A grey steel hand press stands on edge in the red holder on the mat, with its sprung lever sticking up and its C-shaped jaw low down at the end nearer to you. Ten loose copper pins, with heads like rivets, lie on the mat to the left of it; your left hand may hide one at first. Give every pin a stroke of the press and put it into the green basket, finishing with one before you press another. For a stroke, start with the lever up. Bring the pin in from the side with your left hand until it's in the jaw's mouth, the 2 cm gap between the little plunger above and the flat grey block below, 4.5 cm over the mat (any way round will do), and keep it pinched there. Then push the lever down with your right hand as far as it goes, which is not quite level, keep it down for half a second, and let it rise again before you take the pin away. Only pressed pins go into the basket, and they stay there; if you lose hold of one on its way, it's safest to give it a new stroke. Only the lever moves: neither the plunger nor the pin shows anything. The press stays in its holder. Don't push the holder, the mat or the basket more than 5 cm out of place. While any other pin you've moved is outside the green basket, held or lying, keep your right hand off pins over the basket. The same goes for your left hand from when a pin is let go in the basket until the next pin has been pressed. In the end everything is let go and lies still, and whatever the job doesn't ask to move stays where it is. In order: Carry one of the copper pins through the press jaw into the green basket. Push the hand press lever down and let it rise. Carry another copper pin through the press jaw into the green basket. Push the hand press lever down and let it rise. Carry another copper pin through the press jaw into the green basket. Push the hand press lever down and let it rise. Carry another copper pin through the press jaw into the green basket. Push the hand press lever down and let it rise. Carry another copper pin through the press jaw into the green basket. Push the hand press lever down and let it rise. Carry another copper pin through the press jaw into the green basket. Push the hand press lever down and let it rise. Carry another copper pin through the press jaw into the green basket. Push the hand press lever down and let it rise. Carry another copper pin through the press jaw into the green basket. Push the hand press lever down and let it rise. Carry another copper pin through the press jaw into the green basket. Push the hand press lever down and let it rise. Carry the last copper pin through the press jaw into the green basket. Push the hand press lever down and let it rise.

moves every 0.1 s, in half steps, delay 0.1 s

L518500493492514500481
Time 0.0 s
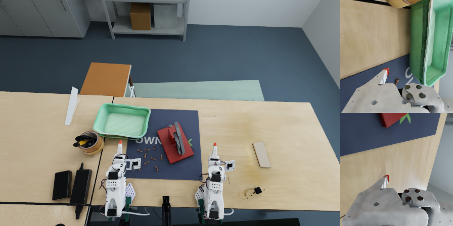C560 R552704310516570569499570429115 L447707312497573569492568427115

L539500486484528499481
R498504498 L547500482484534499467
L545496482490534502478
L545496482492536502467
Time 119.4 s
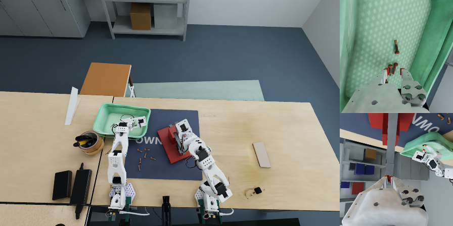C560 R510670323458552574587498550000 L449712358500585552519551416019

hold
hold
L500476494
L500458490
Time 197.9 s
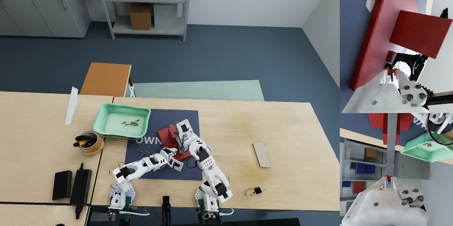C560 R511670323459551575587498549000 L513708319571549551477584451009

L514482511510502490493
L508480508508500492493
L506478506508500492493
L504478506506500492493
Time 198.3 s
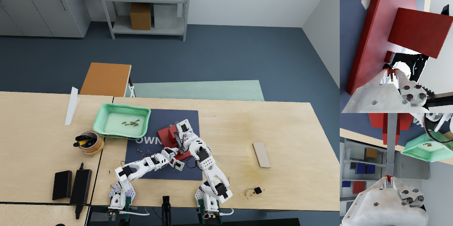C560 R511670323459551575587498549000 L514708320572546551478586453009

L504478504506500494493
L504480506506500494493
L502484506504500496493
L500488504
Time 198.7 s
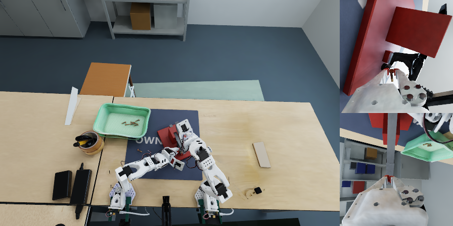C560 R511670323459551575587498549000 L515707320573545551479586454009

L500490502
L500494500
L500498500
hold
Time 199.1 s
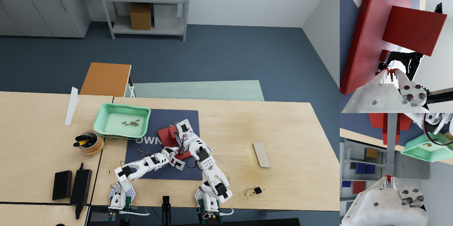C560 R511670323459551575587498549000 L515706320574544552480587455009

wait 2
R495512512498500500500
R491526524
R486544535496502498500
R488554537494502496500
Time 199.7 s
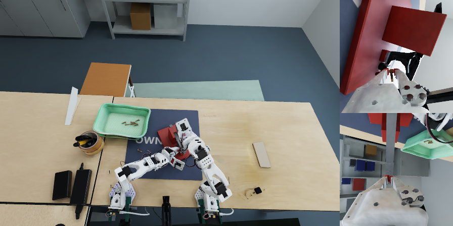C560 R509671326457548577587498549000 L515706320574544552479587456009

R490552532494502496500
R493554522490502494500
R497552514490502494500
R499550512490502494500
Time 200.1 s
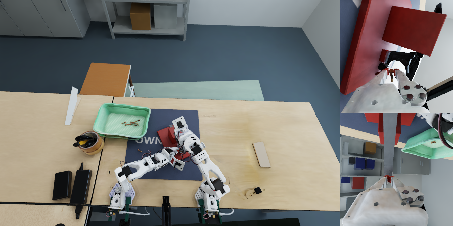C560 R506676331457545578587498549000 L515706320574544552479587456009

R502546508490502494500
R502544506490502494500
R504544506488502493500
R504542506488502493500
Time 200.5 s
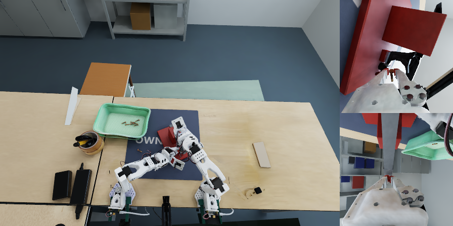C560 R505679333456544579587498549000 L515706320574544552479587456009

R502542504490502494500
R504542504490502494500
R504536502488502491500
R504530500488502491500
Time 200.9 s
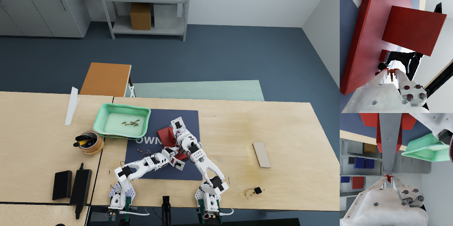C560 R505682334456544579587498549000 L515706320574544552479587456009

R506528500490502494500
R506526500490502494500
R506526498490502494500
R506526498490502494500
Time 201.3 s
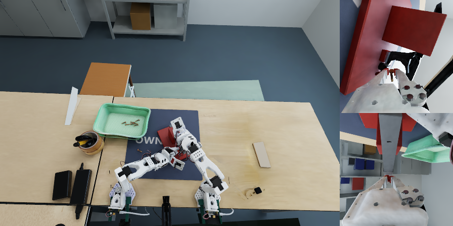C560 R505683334457545578587498549000 L515706320574544552479587456009

R504520500492502496500
R504514500494500496500
R502508500
R502508500
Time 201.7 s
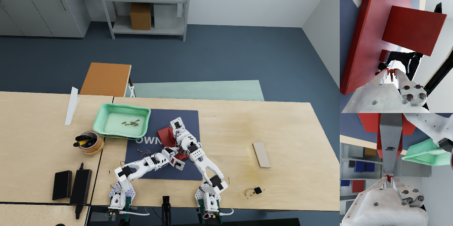C560 R505684334457547577587498549000 L515706320574544552479587456008

R502506498
R502506500
R502506500
R502504498
hold
R502504500
hold
R505474488
R509446478
R505444484506500504500
R503428478514498509500
R508416464516496509500
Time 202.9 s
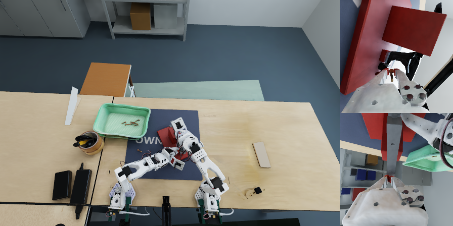C560 R508683330462557573588497548000 L515706320574544552479587456008

R505424470518496511500
R501432476518496511500
R503436474514496509500
R501446482516496511500
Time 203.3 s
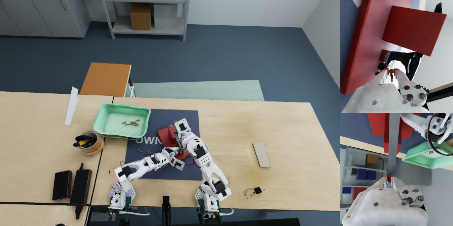C560 R511675325462557572588497548000 L515706320574544552479587456008

R496460494518496511500
R494464498518496511500 L478496499500496500493
R494464498516496511500 L456492496500494502493
R494464498516496511500 L440492501498488508493
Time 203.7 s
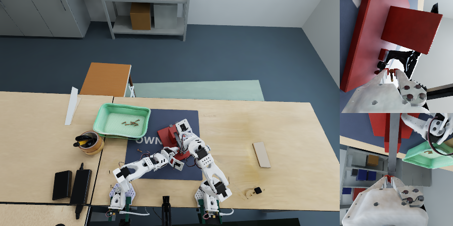C560 R511674323462558572588497548000 L513704320573543553480588456008

R494462498518496511500 L431488511497482514493
R494474498512498509500 L437490513495484514493
R496484498508498504500 L443484523497480512493
R498490498 L444478535498476510493
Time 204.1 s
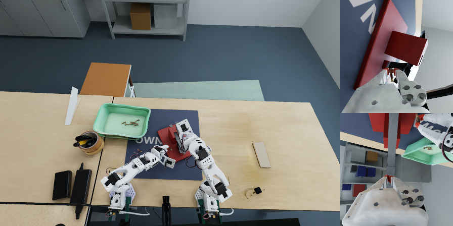C560 R511672323460554574587498549000 L500701322563549560479585452008

R498492500 L446474539500476508493
R500496500 L446476541500476508493
L444482543496474510493
L450486540496476508493
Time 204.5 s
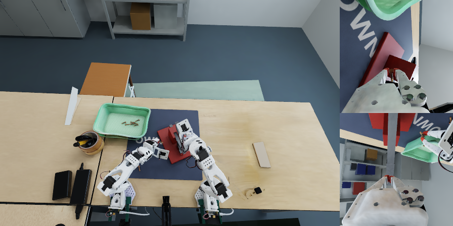C560 R511670323459552575587498549000 L488698330548555568482582446008

L448490542496476508493
L444494543494474510493
L446498539494476510493
L446500539494478508493
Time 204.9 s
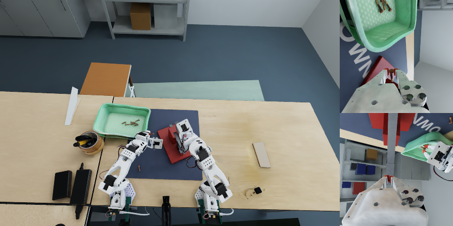C560 R511670323459552575587498549000 L477694338533558574488581442008

L442504543492476508493
L440504543490476508493
L463504526494486506493
L465508526494488506493
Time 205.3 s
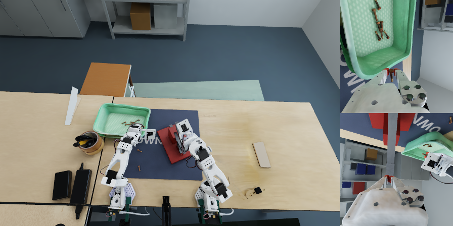C560 R511670323459552575587498549000 L466694346518562576493578438008

L448512536490482506493
L438514543490478506493
L463510528494488504493
L467520526492490504493
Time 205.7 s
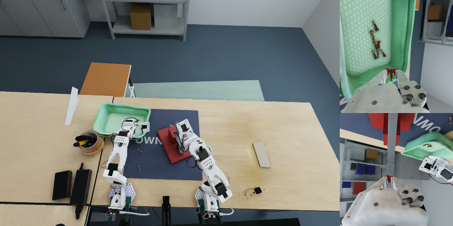C560 R511670323459552575587498549000 L456695353507566575498575434008

L454530536490488506493
L444538541488484505493
L469526525492492502493
L477538521492496504493
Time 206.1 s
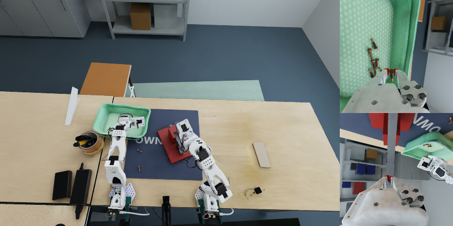C560 R511670323459552575587498549000 L448699360499570572502572430008

L477556527488498503493
L475556525488496503493
L487542515488500503493
L494540510486504505493
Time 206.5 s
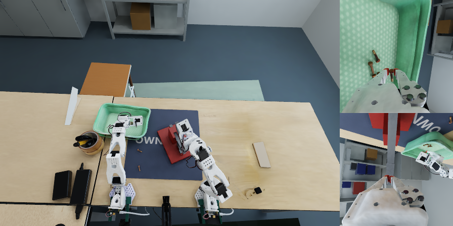C560 R511670323459552575587498549000 L444707364496573568501568427008

L496530504490502504493
L496514502
L496508500496500500514
L496510498496500500513
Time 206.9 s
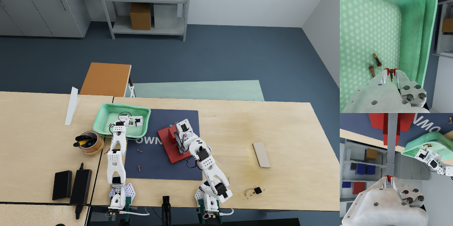C560 R511670323459552575587498549000 L444710366496576565498565424009

L496510498496498500510
L496510498
L498510498
hold
